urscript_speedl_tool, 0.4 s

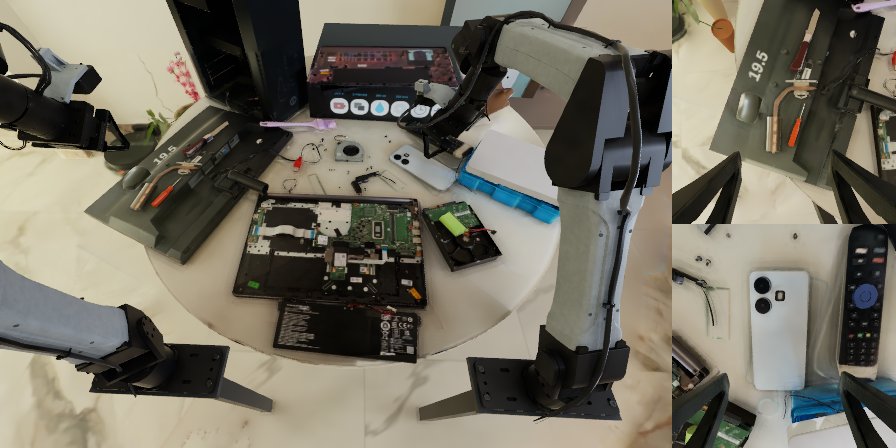R 222 464 538, -17 97 15, 69 1 72, 92. L -416 347 420, 6 87 49, 99 0 -13, 71. Camera 556, -2 82 57, 100 3 0

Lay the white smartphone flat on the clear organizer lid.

speedl(in_tool([0.016, -0.004, 0.040, 0.01, -0.03, 0.00]), a=5) # right
rq_move(15) # right
speedl(in_tool([0.000, 0.000, 0.000, 0.00, 0.00, 0.00]), a=5) # left
rq_move(72) # left
